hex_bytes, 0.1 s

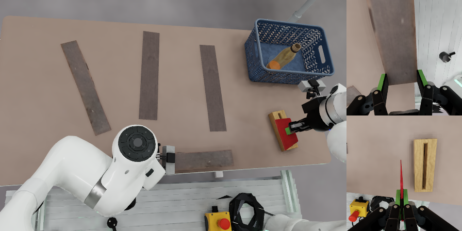R 552 730 227, -5 100 0, 98 5 21, 4. L 26 800 107, 0 100 0, 9 0 -100, 57. Camera 857, 19 93 32, 98 -20 0

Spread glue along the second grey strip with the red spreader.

84D8E78427BD7FC7D9FFA74B7AA7E97FC7EC6B3CF1
